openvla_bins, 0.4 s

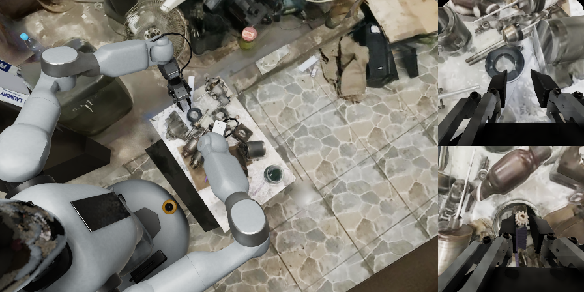R -3 -14 1282, 6 -4 100, 95 29 -5, 20. L -145 -166 1293, 24 67 70, -90 43 -10, 35. Camera 1288, 2 -21 -98

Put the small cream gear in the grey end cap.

127 130 131 127 128 128 83 128 128 128 128 128 128 88
